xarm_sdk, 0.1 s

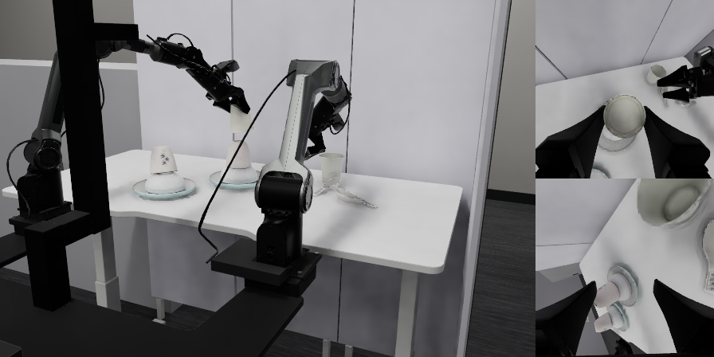R 521 -132 129, 37 60 -71, -34 -62 -71, 88. L 486 43 223, 63 -36 -69, -36 -92 15, 53. Camera -818 -645 426, 88 40 -27, 42 -91 1
right.set_servo_cartesian([520.6, -131.7, 129.1, -134.9, -1.4, -30.2])
right.set_gripper_position(748)
left.set_servo_cartesian([486.0, 43.4, 222.6, 167.6, -45.4, -12.6])
left.set_gripper_position(449)

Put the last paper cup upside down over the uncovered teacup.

right.set_servo_cartesian([547.1, -182.3, 127.6, -144.0, -19.7, -21.9])
right.set_gripper_position(752)
left.set_servo_cartesian([478.4, 43.5, 211.0, 179.6, -44.1, -27.5])
left.set_gripper_position(431)
